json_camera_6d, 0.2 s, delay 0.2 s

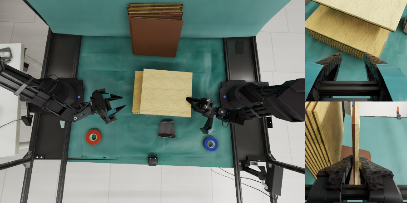R 170 -8 697, -92 -38 4, 2 -15 -99, 7. L -144 3 680, 78 -25 57, 38 91 -14, 37. Camera 794, 2 -17 -98
{"right": {"position": [0.170, -0.008, 0.697], "rotation": [-0.386, 0.911, -0.149, 0.021, -0.153, -0.988], "gripper": 0.007}, "left": {"position": [-0.144, 0.003, 0.680], "rotation": [0.487, -0.326, -0.810, 0.385, 0.913, -0.136], "gripper": 0.037}}

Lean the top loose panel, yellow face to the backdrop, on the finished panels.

{"right": {"position": [0.171, -0.009, 0.696], "rotation": [-0.385, 0.910, -0.152, 0.028, -0.153, -0.988], "gripper": 0.000}, "left": {"position": [-0.144, 0.003, 0.680], "rotation": [0.488, -0.327, -0.809, 0.385, 0.913, -0.137], "gripper": 0.038}}
